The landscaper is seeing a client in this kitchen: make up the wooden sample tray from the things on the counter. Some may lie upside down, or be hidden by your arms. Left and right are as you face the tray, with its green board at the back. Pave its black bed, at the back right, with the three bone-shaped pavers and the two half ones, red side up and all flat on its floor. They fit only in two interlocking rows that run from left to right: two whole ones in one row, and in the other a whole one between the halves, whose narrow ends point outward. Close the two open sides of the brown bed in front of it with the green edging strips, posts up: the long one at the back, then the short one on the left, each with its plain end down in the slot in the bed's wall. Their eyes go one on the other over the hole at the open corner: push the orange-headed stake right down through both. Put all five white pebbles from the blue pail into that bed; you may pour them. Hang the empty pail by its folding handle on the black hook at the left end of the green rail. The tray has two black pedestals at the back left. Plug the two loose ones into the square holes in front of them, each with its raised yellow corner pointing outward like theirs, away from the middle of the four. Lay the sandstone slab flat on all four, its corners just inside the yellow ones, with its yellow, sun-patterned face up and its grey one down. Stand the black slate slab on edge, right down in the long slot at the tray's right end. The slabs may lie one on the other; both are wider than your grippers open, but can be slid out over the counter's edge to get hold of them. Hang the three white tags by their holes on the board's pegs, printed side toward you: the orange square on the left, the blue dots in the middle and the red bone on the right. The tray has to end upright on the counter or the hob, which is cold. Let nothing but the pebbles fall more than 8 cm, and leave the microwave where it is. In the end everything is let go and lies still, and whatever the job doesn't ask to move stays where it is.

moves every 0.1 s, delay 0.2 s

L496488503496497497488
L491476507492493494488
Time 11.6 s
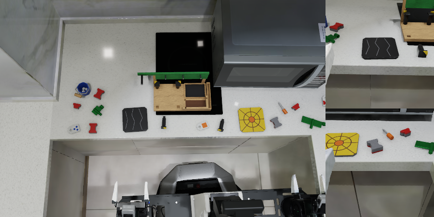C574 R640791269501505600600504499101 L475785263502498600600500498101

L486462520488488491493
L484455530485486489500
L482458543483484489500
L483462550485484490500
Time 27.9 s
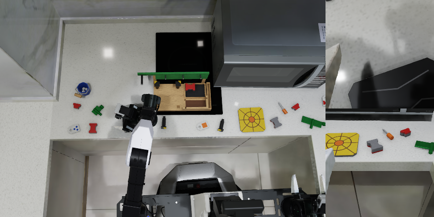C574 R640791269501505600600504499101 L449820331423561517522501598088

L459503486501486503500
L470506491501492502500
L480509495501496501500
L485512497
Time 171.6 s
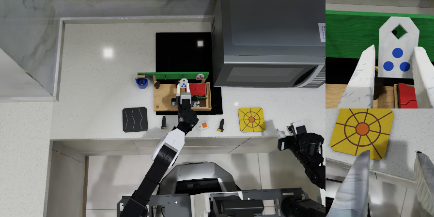C574 R622795315482563575597500523040 L526803366500506600600499500031

hold
hold
hold
L500501503
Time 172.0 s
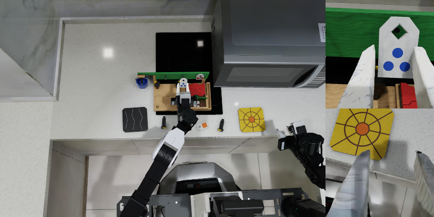C574 R622795315482563575597500523040 L525804367500506600600499500031

L500502506
L499503505
L499503505
L500503506
L500503504
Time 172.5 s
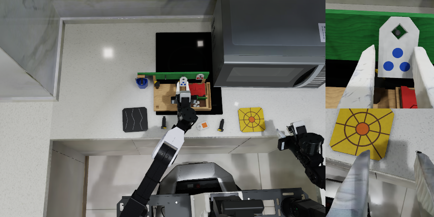C574 R622795315482563575597500523040 L525805368500506600600499500031

L500503504
L500503506
L499503505
L499503505
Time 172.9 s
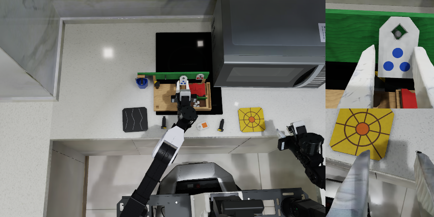C574 R622795315482563575597500523040 L525806370500506600600499500031

L500503506
L500503505
L500502502
hold
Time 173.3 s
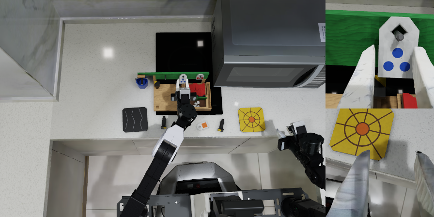C574 R622795315482563575597500523040 L525807372500506600600499500031

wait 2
L500500500500500500514
L500500500500500500511
L500500500500500500508
hold
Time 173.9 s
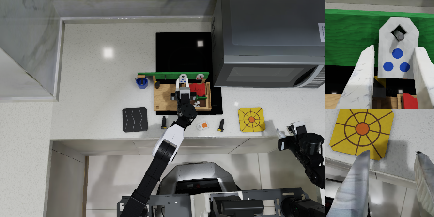C574 R622795315482563575597500523040 L525807372500506600600499500041

hold
hold
hold
hold
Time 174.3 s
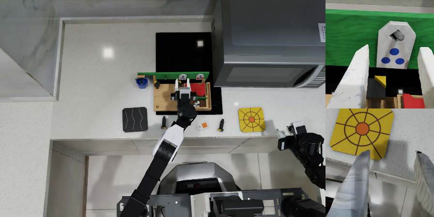C574 R622795315482563575597500523040 L525807372500506600600499500041

L499500491
L499499483
L500499477
L502494476
L503495484
L501497493
